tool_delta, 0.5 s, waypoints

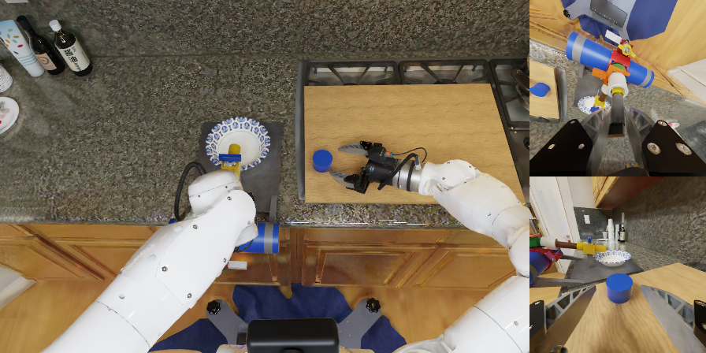R 132 931 558, -87 26 41, 43 0 90, 69. L -160 780 361, -22 89 41, -93 -6 -37, 21. Camera 1031, -6 87 49, 100 7 0

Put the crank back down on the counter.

R500500500500500500501 L481502472500500499479
